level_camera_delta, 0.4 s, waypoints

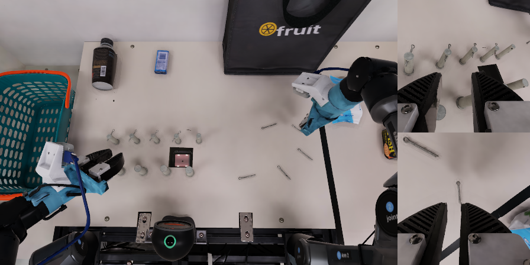R 295 620 217, -5 100 -1, 70 4 72, 15. L -219 579 112, 52 58 63, 85 -41 -32, 32. Camera 691, -1 96 29, 100 1 0

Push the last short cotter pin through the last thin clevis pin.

R512520495493493501501 L500500500500500500501
